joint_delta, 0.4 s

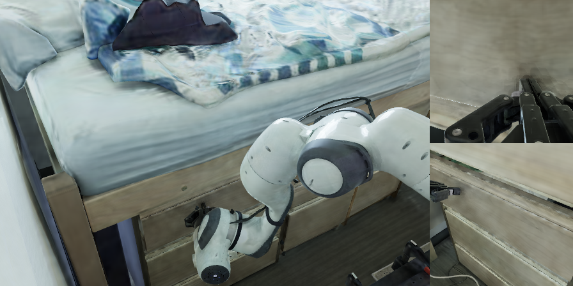R joints 28 70 6 -89 -121 116 148, 682 242 -414, 87 -36 -33, 34 93 -12, 1. Camera -86 623 502, 70 -38 -61, -48 -88 0

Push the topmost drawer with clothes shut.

R485529495571482525480499
